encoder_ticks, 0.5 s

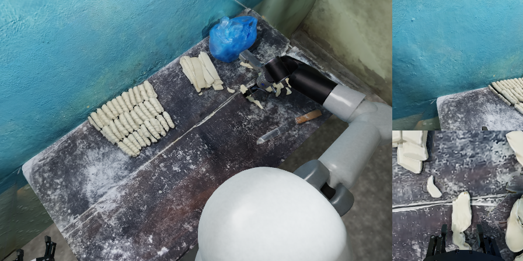R joints 11 82 -21 -90 105 61 -24, 400 -501 40, 28 -3 -96, -12 -99 0, 48. L joints 14 25 -53 -121 -17 47 -57, 395 432 249, 93 -25 -28, -26 -97 0, 69. Camera 133 59 1021, 27 -24 -93, -66 -75 0
2174,2986,1811,1020,3246,2741,1777,48,2205,2334,1447,676,1851,2583,1396,69

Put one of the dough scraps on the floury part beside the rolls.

2185,2954,1803,1039,3209,2745,1786,47,2205,2334,1447,676,1851,2583,1396,69
